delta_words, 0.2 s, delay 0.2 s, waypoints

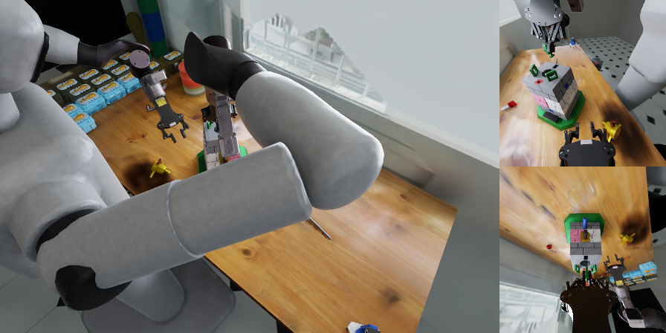R -83 493 553, -10 91 39, -98 -1 -22, 6. L -237 625 627, 45 64 -63, -81 -1 -59, 29. Camera 735, 0 78 62, 100 0 0

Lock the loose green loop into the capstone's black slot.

R down 14 near 1 tipleft 1 close 6 L right 0 tipaway 0 open 1
